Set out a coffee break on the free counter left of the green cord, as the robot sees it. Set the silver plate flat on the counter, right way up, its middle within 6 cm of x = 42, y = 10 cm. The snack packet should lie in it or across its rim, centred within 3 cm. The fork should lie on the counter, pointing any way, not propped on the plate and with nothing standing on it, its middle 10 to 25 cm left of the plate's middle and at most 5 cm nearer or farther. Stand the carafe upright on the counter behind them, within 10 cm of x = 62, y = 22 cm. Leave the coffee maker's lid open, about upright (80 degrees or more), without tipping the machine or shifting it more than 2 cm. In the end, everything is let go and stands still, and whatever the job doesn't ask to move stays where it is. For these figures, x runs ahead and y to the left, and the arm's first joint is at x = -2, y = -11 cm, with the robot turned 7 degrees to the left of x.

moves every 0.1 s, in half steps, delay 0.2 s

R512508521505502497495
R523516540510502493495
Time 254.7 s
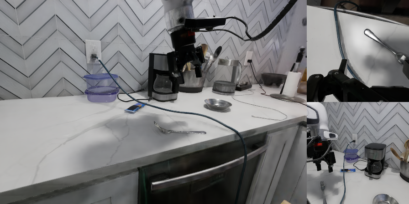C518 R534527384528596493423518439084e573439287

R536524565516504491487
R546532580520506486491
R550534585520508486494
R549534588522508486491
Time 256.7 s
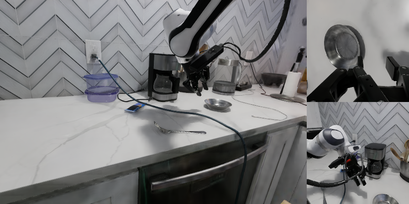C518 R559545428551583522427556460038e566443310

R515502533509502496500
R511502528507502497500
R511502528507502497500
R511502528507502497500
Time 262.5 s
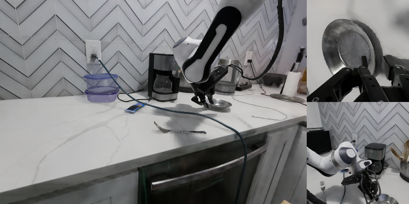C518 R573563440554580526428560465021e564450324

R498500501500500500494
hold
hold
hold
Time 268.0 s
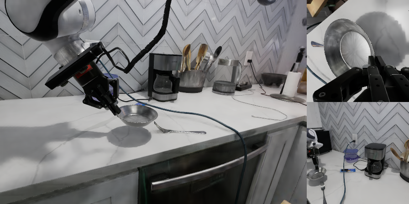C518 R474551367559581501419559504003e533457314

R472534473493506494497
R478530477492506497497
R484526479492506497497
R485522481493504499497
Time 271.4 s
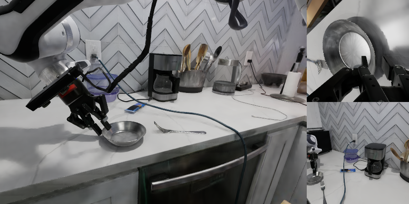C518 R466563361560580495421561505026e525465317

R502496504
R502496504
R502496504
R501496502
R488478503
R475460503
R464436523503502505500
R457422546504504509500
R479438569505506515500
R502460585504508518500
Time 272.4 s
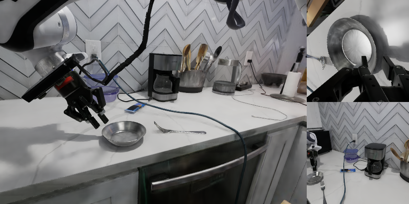C518 R463557362559580496420559507026e525465317

R521480589502508519500
R531490591504508522500
R532492589503508525500
R533492582503508525500
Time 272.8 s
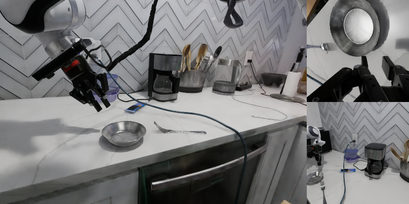C518 R463549375553585497416553514025e527465319

R535490576503508525500
R534490575504506527500
R533492573504506527500
R533494573504506527500
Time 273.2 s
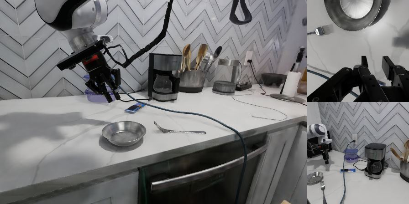C518 R468547390543590498412543521025e532462322

R535496572505508526500
R533496573505508526500
R534498575505508526505
R532500575505506526505
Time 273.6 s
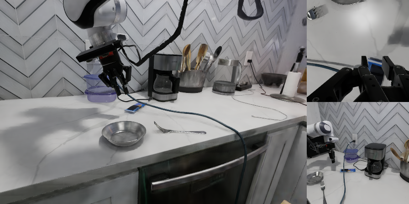C518 R473545404533594499409532528025e538460324

R531502572505506526500
R532506574505506526513
R530508570505506526513
R524508557504504522510
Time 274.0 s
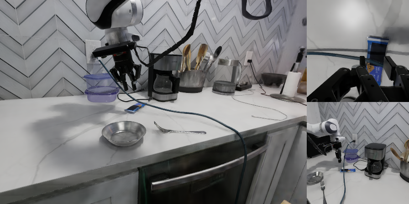C518 R478543417522597502408520534032e542459327

R520510548502504519514
R513512538501502517513
R507516534503502516511
R504518527502500514500
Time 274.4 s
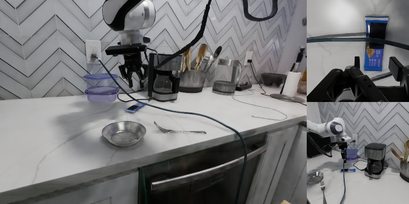C518 R483543427514599504409511539051e545459329

R502520523501500513511
R503520521501500511510
R500520520501500511510
R500520520501498511500
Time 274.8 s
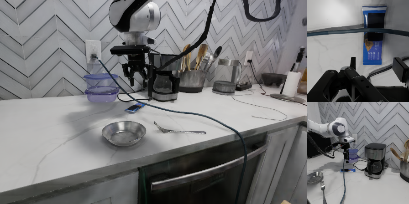C518 R485544432509599506409506541062e546459330

R499520518500498509500
R501520517500498509500
R499520518500498509500
R498518514500498509500
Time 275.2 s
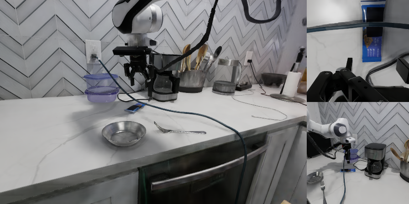C518 R486545434507600506409504542068e547459331

R496516511499498507500
R494514507501498506500
R494512505501496506500
R493512503501496506500
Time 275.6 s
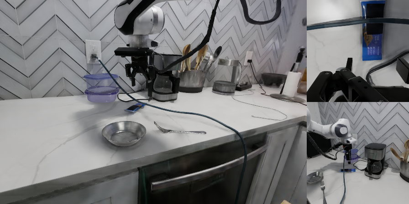C518 R487545435506600506410503543068e547460332

R493512503499496507500
R496512502
R498508501
R500504500
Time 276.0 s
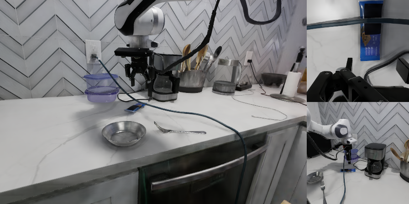C518 R486546436504600506409501542068e547460332

hold
R497498497
R497498497
hold
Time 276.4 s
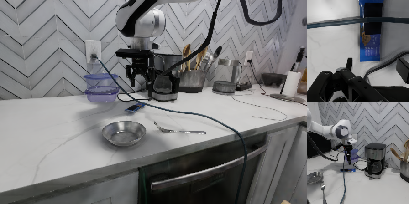C518 R486547436503600506409500541068e548460332

hold
hold
hold
hold
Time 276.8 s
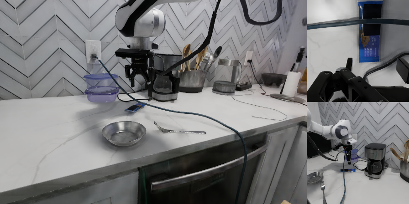C518 R485547436502600506409500541068e548460332

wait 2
R498522496497498499500
R497546493496496500500
R495570494494494501500
R494580496496494502500
R496574500496494502500
R498562501
R499548503
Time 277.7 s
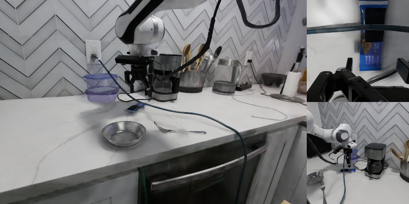C518 R485555435502600504408501539068e547461333

R497538503
R497530503
R497528503
R499526503
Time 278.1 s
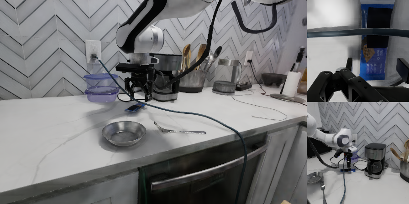C518 R485563435502600503407501538068e546463335

R499526503
R499520503
R499520503
R499520503
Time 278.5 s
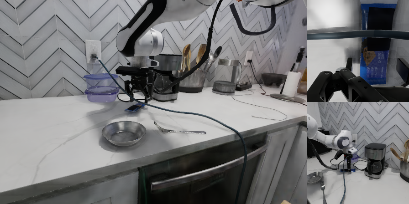C518 R485566435502600503407501538068e546464336

R499516503
R499512503
R499510503
R499508503
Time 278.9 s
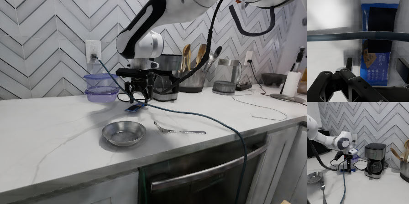C518 R485567435502600503407501538068e546464336

R499506503
R499504503
hold
hold
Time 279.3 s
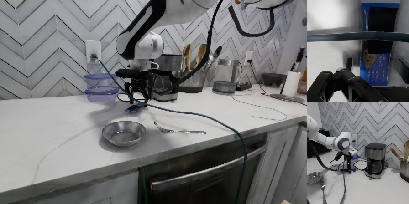C518 R485568435502600503407500538068e546465337

hold
hold
R499500503500500500460
R499500503500500500460
R499500503500500500460
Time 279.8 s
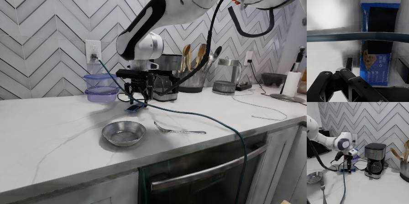C518 R485568435502600503407500537066e546465337

R501500502500500500460
R501500502500500500460
R501500502500500500462
R501500502500502500462
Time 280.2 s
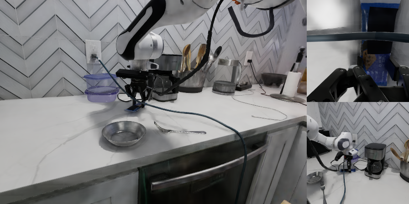C518 R485568435501600503407500537038e546465337

R499500503500500500462
hold
hold
hold
hold
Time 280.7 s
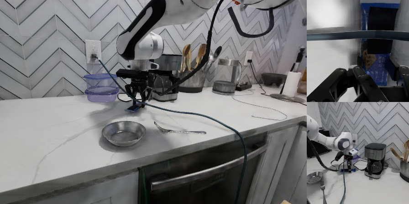C518 R485568435501600503407500537038e546465337

R503488501
R504478505
R514472522505500497490
R525470535509500496490
R536474550514500492490
R544480561519500489490
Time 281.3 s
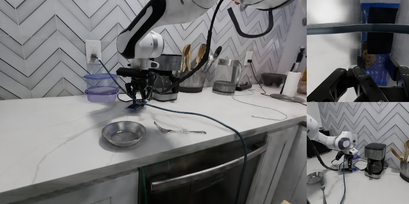C518 R485566438501600505407499538038e546465337

R540456559519500489490
R537428558519500489490
R534386550517500490490
R528356531510500493490
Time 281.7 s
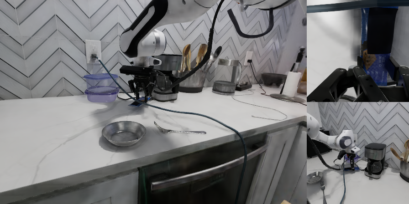C518 R489563444503599510407499537038e546465337

R512362474503486492490
R501378431498472492490
R496424401497462493490
R495464383494456492490
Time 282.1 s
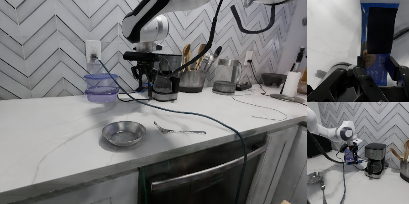C518 R491545449503599516406498534038e547462335

R504492393494464492490
R507504391495464494490
R507506391496462495490
R507504404498466496490
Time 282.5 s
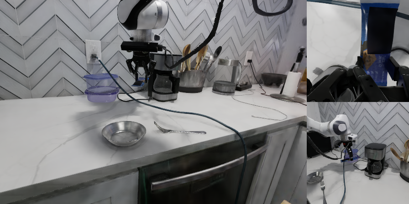C518 R487539437502599514401500515038e550456328

R503502397498464496490
R501500392497462499490
R501500403497466499490
R500500399497464499490
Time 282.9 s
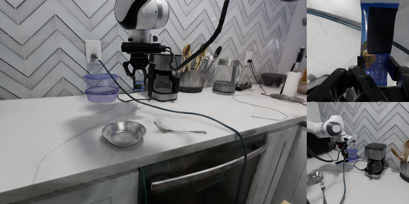C518 R486540426502599512400502497038e552451321

R501502396499462498490
R501502407500466500490
R501502403500464500490
R501502396500462500490
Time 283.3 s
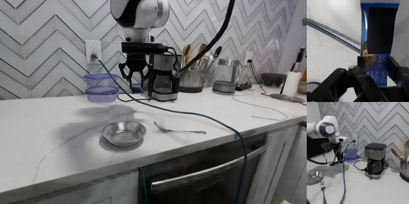C518 R483541414500600509402502478038e555447315

R504500408500468500490
R501500403499466498490
R502500398499462498490
R503500411500466500490
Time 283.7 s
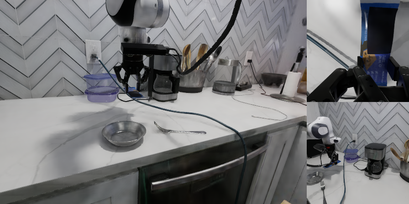C518 R481543402499600507408502461038e557445309

R501504407500466500490
R501508403500464500490
R503508411500468500490
R501514407500468500490
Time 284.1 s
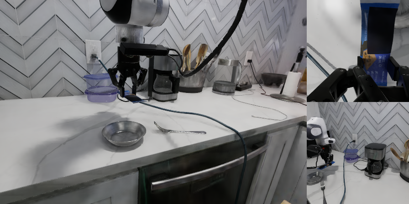C518 R479544390498600505416501445038e559443303

R504518408502468499490
R505518419502472499490
R506522427502478499490
R509522439503482501490
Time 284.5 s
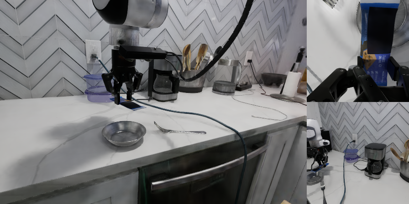C518 R477547378498600502427500432038e560441298

R511522447503486501490
R511518457503490501490
R512516464503492501490
R511514471504496500490
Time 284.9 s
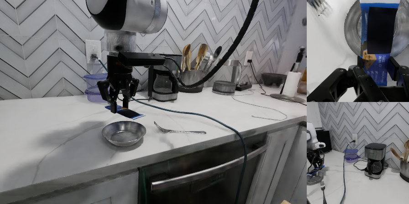C518 R476551370498600501433499426038e561441296

R512512473
R511512475
R512510477
R512510477
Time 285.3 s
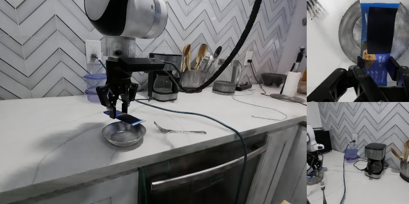C518 R475554367498600501435499424038e561441295

R510510478
R511506480
R510502484
R509498487
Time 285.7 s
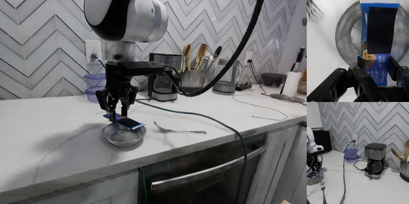C518 R476556366498600501436499423038e561441295

R509498487
R509496487
R509496487
R510496489
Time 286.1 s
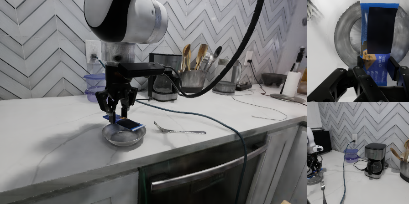C518 R476556366498600501436499423038e561441295

R507496492
R506496495
R504498500
hold
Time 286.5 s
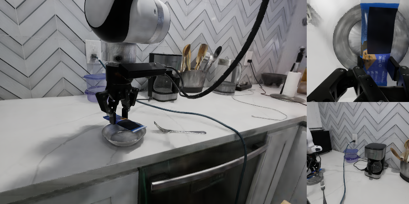C518 R476556364497600502435500424038e562440293

R500502504
R498502505
R498502505
R498502505
R497502503
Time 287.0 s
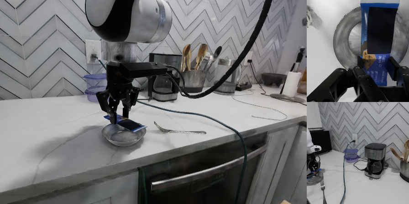C518 R477556364497600503435500424038e563440292

R497502503
R497502503
R497502503
R497502503
R497502503
R497502503
R497500503
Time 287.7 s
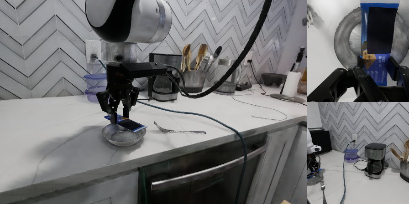C518 R477556364498600503435501424038e563440292

hold
hold
hold
hold
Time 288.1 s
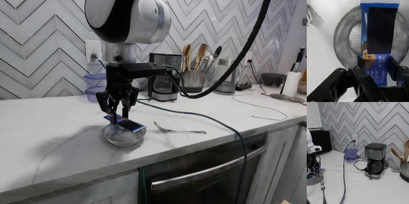C518 R477556364498600503435500424038e562440293

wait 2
R502506499
R503512501
R503516501
R503518501
R503518501
R502518499
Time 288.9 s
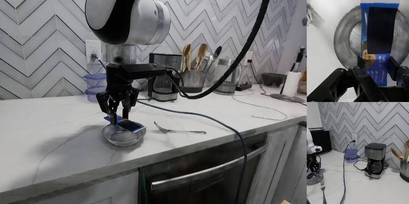C518 R477557364498600502435500424038e562440294

R504516498
R504512498
R504508498
R505506497
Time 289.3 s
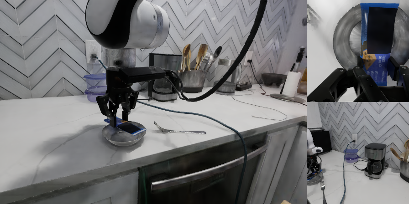C518 R476559365498600502435500424038e561441295

R505504497
R505504497
R505502497
R505500497
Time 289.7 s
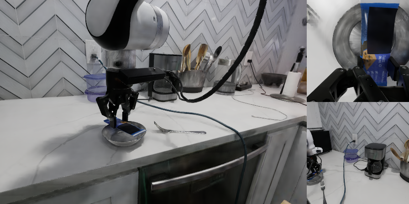C518 R476560365498600502435500424038e561441295

R504498498
R504496498
R504496498
R504496498
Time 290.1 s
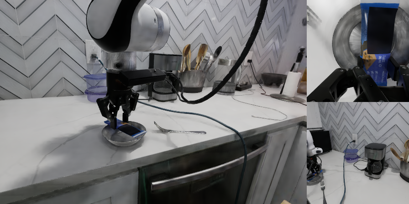C518 R477560365498600502435500424038e561441295

R502496499
R502496499
hold
hold
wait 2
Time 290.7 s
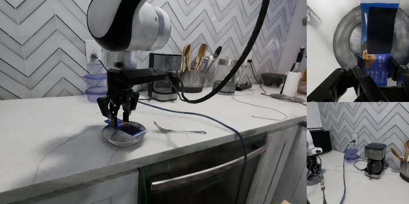C518 R477560365498600503435501424038e561441295

hold
R500502500498498501526
R499502498498498501526
R499502498498498501526
R497500499498498501518
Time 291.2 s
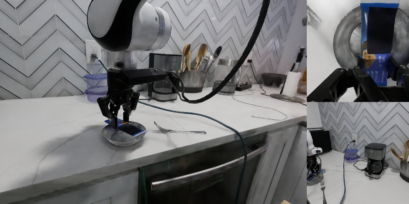C518 R477560365498600503435501424042e561441294

R497500499498498501509
hold
hold
hold
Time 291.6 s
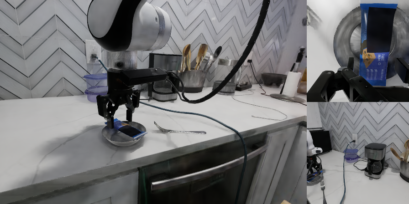C518 R477560365498600503435501424064e561441294

hold
hold
hold
hold
R500478500
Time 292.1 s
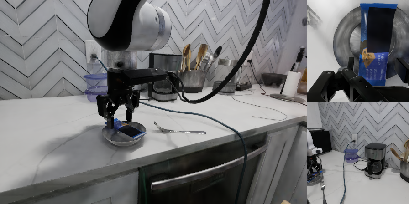C518 R477560364497600502436500424063e561441294

R503456501
R526432508499488498500
R550416512501476497500
R575430520500464496500
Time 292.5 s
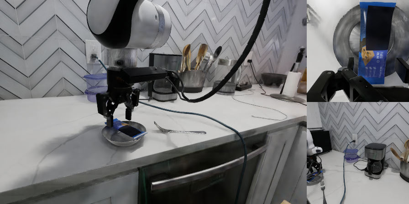C518 R477558365497600502436500423063e562440293

R590452523500458496500
R596474522498454496493
R600488520498452496493
R599494519498452496493
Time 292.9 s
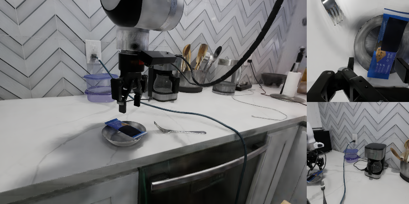C518 R486548369497600502451501413062e567439289

R595492516498452496500
R569494506498466496500
R560492506498470496500
R554492504500472496500
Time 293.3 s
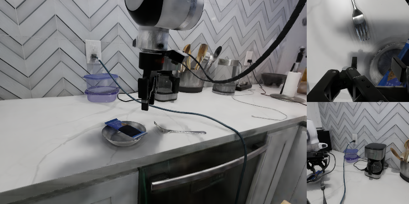C518 R500547374498600501473500404054e572439286

R548494504500476496500
R548494504500478496500
R546494503500480496500
R542494505502482495500
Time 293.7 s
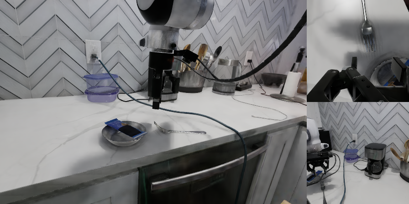C518 R506546376498600500487500401054e574439284

R537496503502486495500
R534496502502488495500
R531496501502490495500
R534496502502490495500
